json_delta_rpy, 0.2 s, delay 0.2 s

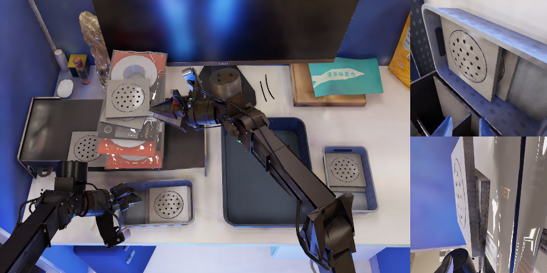R 504 60 268, 28 92 -27, 4 -29 -96, 24. L 368 139 97, 24 -68 -69, 2 71 -70, 24. Camera -7 3 1005, 51 -5 -86, -11 -99 0

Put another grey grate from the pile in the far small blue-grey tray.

{"left": {"position": {"x": 0.2, "y": 0.5, "z": 0.9}}}
